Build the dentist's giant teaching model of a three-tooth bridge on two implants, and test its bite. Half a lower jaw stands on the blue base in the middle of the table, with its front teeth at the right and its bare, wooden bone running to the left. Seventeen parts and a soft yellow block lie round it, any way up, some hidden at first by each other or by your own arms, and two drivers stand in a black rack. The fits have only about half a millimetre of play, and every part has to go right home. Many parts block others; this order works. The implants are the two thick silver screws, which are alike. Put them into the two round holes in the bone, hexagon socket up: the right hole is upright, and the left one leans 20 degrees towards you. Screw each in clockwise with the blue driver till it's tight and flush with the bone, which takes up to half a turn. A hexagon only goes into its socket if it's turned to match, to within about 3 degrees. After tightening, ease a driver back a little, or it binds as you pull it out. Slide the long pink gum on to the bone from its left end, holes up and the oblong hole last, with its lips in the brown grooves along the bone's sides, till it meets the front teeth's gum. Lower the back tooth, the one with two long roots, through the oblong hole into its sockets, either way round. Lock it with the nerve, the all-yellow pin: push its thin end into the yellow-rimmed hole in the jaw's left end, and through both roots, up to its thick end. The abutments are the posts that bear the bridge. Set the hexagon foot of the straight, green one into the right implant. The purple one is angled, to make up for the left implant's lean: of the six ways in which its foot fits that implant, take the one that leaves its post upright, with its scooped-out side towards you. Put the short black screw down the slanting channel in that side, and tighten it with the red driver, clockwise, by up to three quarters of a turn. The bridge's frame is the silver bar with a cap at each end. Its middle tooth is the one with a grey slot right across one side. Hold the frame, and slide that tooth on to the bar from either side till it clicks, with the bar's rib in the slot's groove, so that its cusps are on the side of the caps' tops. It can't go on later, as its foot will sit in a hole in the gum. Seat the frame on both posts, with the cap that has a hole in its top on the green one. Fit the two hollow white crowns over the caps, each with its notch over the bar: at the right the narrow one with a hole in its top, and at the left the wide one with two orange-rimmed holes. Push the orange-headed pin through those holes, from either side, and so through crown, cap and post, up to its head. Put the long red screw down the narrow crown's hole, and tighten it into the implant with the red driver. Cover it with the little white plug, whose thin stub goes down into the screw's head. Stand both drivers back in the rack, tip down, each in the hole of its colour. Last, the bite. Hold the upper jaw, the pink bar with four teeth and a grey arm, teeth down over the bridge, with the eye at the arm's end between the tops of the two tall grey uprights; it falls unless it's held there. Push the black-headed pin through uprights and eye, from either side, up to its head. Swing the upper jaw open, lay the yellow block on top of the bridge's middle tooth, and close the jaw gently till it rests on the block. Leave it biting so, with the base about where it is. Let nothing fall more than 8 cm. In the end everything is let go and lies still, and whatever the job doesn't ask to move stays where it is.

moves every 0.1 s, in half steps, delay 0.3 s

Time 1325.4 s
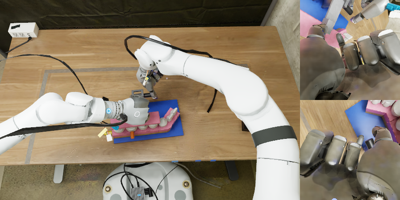C565 R507728359555573458516442420025e557628306 L488712333496581559599497511024e386651266

R504500502 L502496500
R504500502 L502496500
R504500504 L502496500
R504500504 L502496500
R504498502 L502496500
R502500502
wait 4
R520490497503500510500
R538478494507500522500
R569462492508500528500
R585452491510500533500
R599444487510502537500
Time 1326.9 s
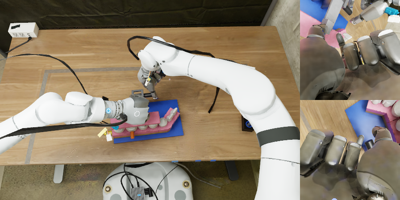C565 R508727358551576460520445419025e564626304 L488711333496581559599497511024e385651266

R609438486512502539500
R615436484512502539520
R615436482510504539520
R617436486510504539509
R617436488512504537500e582548390
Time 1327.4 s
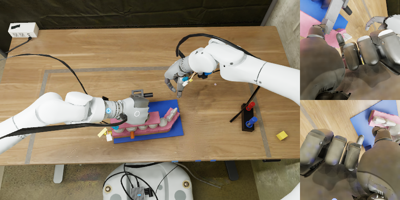C565 R528717355528590468535459416025e598620292 L488711333496581559599497511024e385651266

R611440490512506537500e559548405
R605446490512504539500
R591456493510504535500
R580462496508506530500
R558472495507504526500
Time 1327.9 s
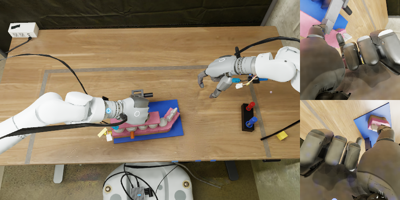C565 R555701350497597477546481413043e622628265 L488711333496581559599497511024e385651266

R544480498505502520500
R548484497501502510500
R558482497
R579476492
R593474491
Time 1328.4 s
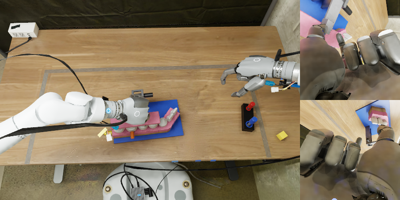C565 R573692347470594484548500412043e625633259 L488711333496581559599497511024e385651266

R613482484504502496500
R611492480505504490500
R579500486500504492500
R569502484513500479500e514538467
R581514476518496461500e517540453
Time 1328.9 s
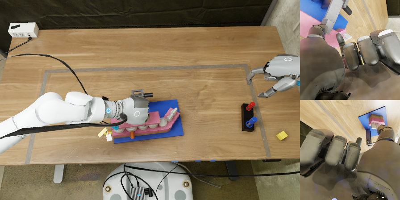C565 R592686344470594486548502413043e624632262 L488711333496581559599497511024e385651266

R568514474518498469500e513546453
R576518466526498457500e512554435
R593532453533498442500e514552393
R609548440540498426500e513608369
R628556429549500412500e508648346
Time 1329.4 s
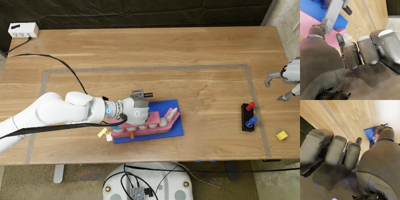C565 R608686342485599494548502412043e625640258 L488711333496581559599497511024e385651266

R649570414557504399500e506668306
R686584398568512389500e501684262
R721598382576524382500e485708223
R755608367585532374500e456728193
R780620359591542369500e420738157
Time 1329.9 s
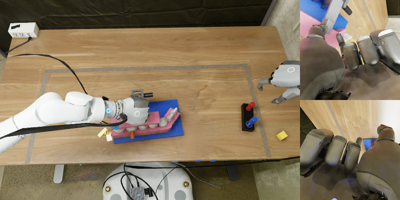C565 R605693342503600504558501419043e625649255 L488711333496581559599497511024e385651266

R792630349593546365500e393704110
R787652343583550376500e379656105
R769670338570546386500e368610118
R735680340557540401500e370574159
R691682344545528414500e377544207
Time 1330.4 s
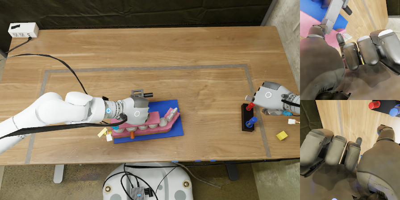C565 R605712339534587535565505424043e621675234 L488711333496581559599497511024e385651266

R632664355530512429500e394522266
R569646373517500447500e413508329
R529616413506492468500e447500403
R508588458496494492500e483500473
R512532497
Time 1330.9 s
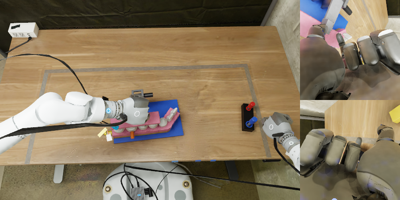C565 R632738329568560541548505412043e609690201 L488711333496581559599497511024e385651266

R504504504
R498496504
R500496504
R500496504
R500498504
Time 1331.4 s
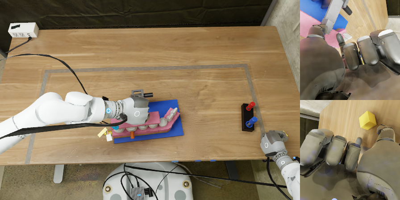C565 R637755319575549545551500414043e603690189 L488711333496581559599497511024e385651266

R500498504
R500498504
R500496502
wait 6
R512496509
R523494515500502500500
R533496518
R533502520
R527512517
R521516515
R513518511
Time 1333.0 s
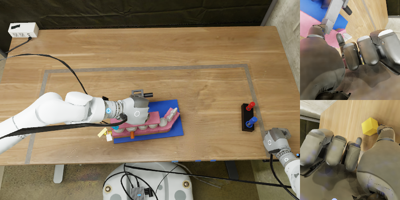C565 R641755321575549544551501414043e604690192 L488711333496581559599497511024e385651266

R510514509
R506508504
R502504502
R500502500498500500460
R500502502498500500460
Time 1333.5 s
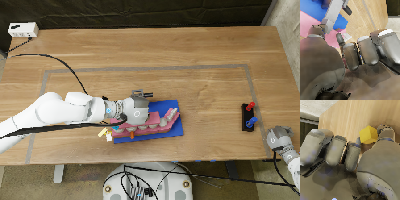C565 R646757324575549544551501414043e606691196 L488711333496581559599497511024e385651266

R500500502500500500483
R500500502500502500483
R500502500500502500483
hold
R498502500
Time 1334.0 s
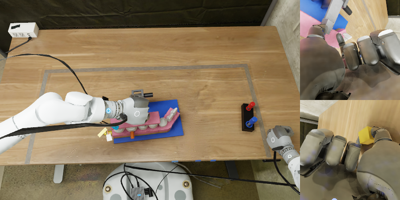C565 R646758324575549544551500414021e606691197 L488711333496581559599497511024e385651266

R498498500
R498494500
R500484500
R502476498
R502462498
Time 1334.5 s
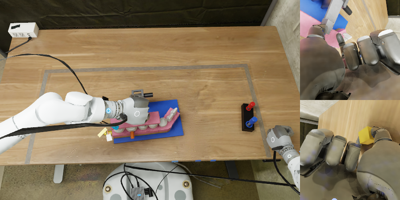C565 R646757324575549544550500414021e606691197 L488711333496581559599497511024e385651266

R502454498
R504470500e514484495
R506490500e510488499
R504502496
R502504496
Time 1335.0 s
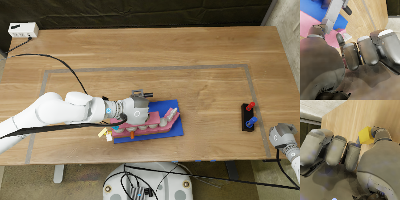C565 R645750325575550544550501414021e607689196 L488711333496581559599497511024e385651265

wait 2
L498482496504500500500
L498464494506500500500
L493470478522498503511
L490486463534496506511
L487522435536498506505
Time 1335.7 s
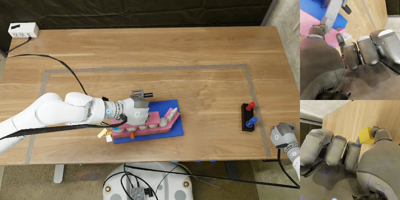C565 R646749324575549544550501414021e608688196 L488709332496580560599497510024e384651264

L488540431538498506500
L489554443526498505500
L492560460516500503500
L492552494508498502500
L496548506
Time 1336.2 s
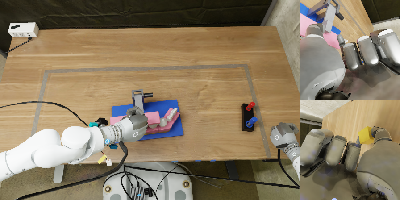C565 R646749324575549544550500413021e608688196 L485708326491555583599498512033e378651250

L497526510
L498512504
L500504498
L498504498
L498504498
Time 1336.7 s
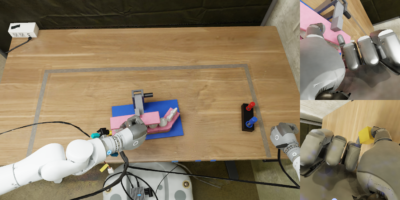C565 R646749324575549544550500413021e608688196 L484716325489549586599499513033e378655246

L498504498
L498504498
L498504498
L498504498
L498504498
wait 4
L509498515
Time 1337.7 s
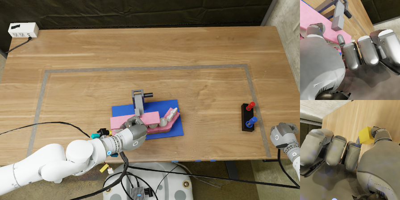C565 R646749324575549544550500413021e608688196 L484717325489550586599499513033e378655246

L519498527
L524496539
L524496541
L512504537
L502514532
L497516524
L497516518
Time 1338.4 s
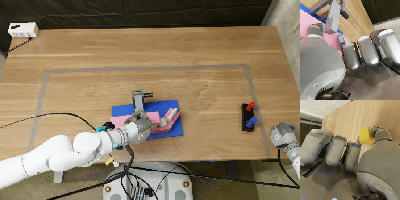C565 R646749324575549544550500413021e608688196 L488718330489551586599499513033e381659252

L499508510
L500504504
L502500500500500500465
L502500500500500500465
L500500500500500502488
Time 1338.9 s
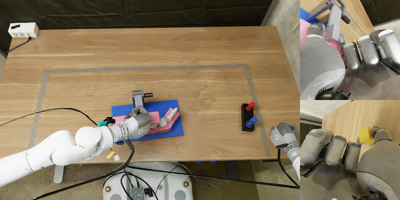C565 R646749324575549544550500413021e608688196 L488721336489550586599499513033e383661254

L500500500500500502488
L500498502496500500488e502504502
L498494502490500499490e504500506
L500488506484500497490
L500486508482500497490
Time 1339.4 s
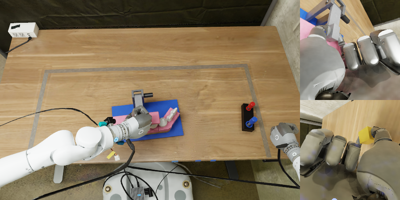C565 R646749324575549544550500413021e608688196 L488720336489550586599499513015e383661255

L497482510478500499490
L497478512476500499490
L499474516472500499490
L499472520468502496490
L497470524468502496490
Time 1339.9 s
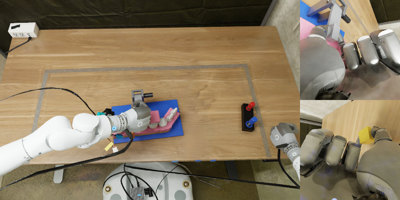C565 R646749324575549544550500413021e608688196 L488718337490562578599499514015e384659258

L499470526468500496490
L499472528466500496490
L498474530466500496490
L498476530468500498490
L498480530470500498490
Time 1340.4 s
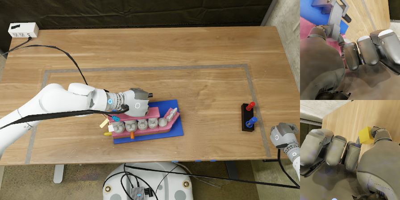C565 R646749324575549544550500413021e608688196 L487712340493585553599499514015e390653271

L499484528476500497490
L499486524482500497490
L499488520486500499490
L501488520486498499490
L501488520484498499490
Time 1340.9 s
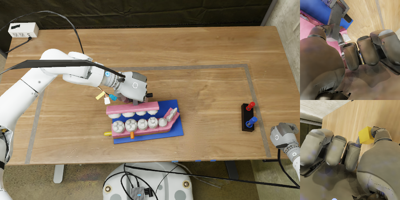C565 R646749324575549544550500413021e608688196 L486709345496596528599500513015e401648284

L501492516492500500490e525472519
L501494510e508480506
L500496508
L500496508
L502496508
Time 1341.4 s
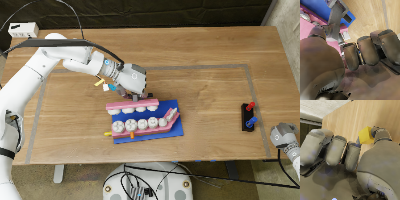C565 R646749324575549544550500413021e608688195 L486707347497599517599501512015e409644290

L502496508
L502496506
L502496506
R480496501504490506490 L500496508
R460492502507478512490 L500496508
R438484501511470515490 L500496508
R422480498511464515490 L502496506
R400478499511458513490 L502496506
R388472500511456511490 L500496508
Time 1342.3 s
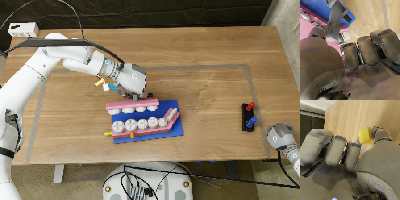C565 R639748325567552554559507420021e609686194 L486707347497599517599501512015e409643290

R378472501508458508490e522472499 L500496508
R376472503506458506490e526470507 L502496506
R372470501506460502490 L502496506
R372470501506462498490 L500496508
R368468503504462496490 L500496508
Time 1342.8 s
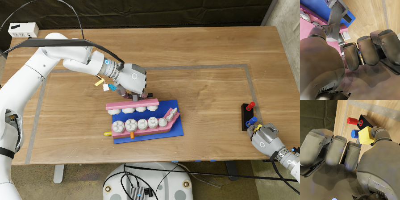C565 R612741326537551578582521447021e612681192 L486707347497599517599501512015e409643290

R370468505504464496490e530474536 L500496506
R367466507502466494490e532472546 L502496506
R368470505501466490490 L502496506
R368468505501468490490 L500496508
R367466509503470488490 L500496508
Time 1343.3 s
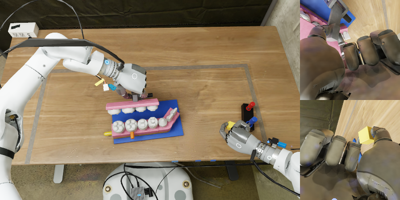C565 R583734327513547587594522474021e617677197 L486707347497599517599501512015e409643290

R365466509503470486490 L500496506
R365466509501470486490 L500496506
R365466511501476486490 L502496506
R367468513503480486490 L502496506
R365470513504486492490 L500496506
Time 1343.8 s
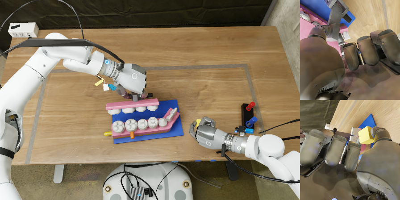C565 R547727328493549587599511502021e623672217 L486707347497599517599501512015e409643290

R367470519504494496490e450574605 L500496508
R361472519506496502490e427604596 L500496506
R353464516508494506490 L500496506
R383480514506496504490 L500496506
R401490511504496504490 L500496506
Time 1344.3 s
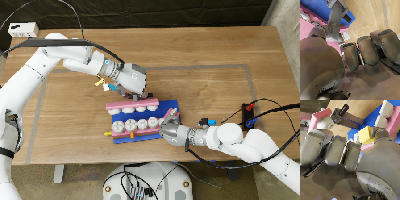C565 R517726329490552585599502511021e620675243 L486707347497599517599501512015e409643290

R444510507 L500496506
R474524503 L500496506
R494520500 L500496506
R498508496 L502496506
L502496506
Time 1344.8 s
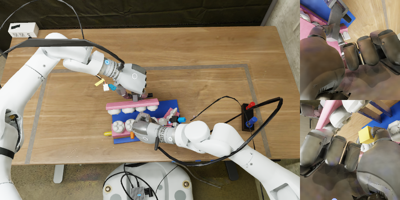C565 R494725331487549586599504513021e605690257 L486707347497599517599501512015e409643290

L500496506
L500496506
L500496506
L500496506
L500496506
R498504502 L500496506
R498510504 L500496506
R498514502498500498490 L500496506
R496514500 L500496504
R496506500 L500496504
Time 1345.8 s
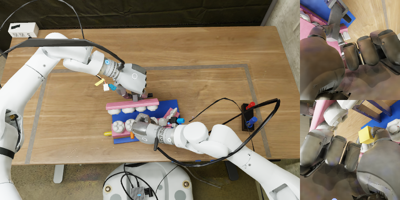C565 R494727331486549586599504513021e604691256 L486707347497598517599501512015e409643290

L500496504
L500496504
L500496506
L500498504
L502498504
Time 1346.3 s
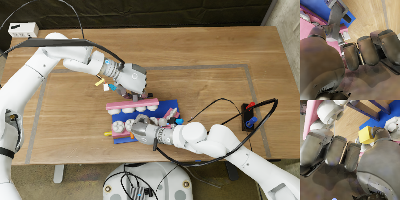C565 R493730331487550586599503513021e604691256 L486707347497598517599501512015e409643290

L502498504
L500498504
L500498504
L500498504
R500502502 L500498504
R500504502 L502498504
R500506500 L502498504
R500506498 L500498504
R500506496 L500498504
R500508496 L500498504
R500510496 L500498504
R500510496 L500498504
R502510496 L500498504
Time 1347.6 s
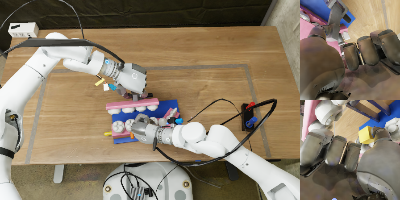C565 R493730332487549586599504513021e604691256 L486707348497598517599501512015e409643290

R500500500500500500490 L500498504
hold
hold
hold
R500502498500500500522
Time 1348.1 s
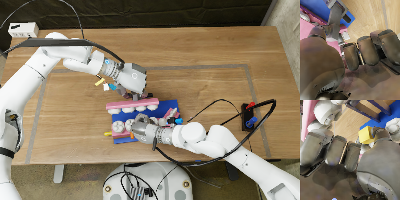C565 R493730332487549586599504513021e604692256 L486707348497598517599501512015e409643290

R500502500500500500522
R500502500500500500516
hold
hold
hold
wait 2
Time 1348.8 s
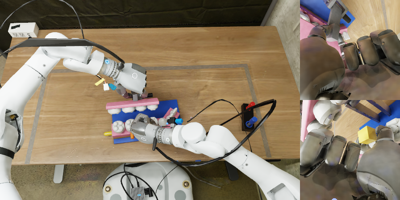C565 R493730332487549586599504513037e604692256 L486707348497598517599501513015e409643290

hold
R500496496
R500494492
R503488488
R505484486
R505476480
R505472474
R519458485492506504500
R530448498481514509500
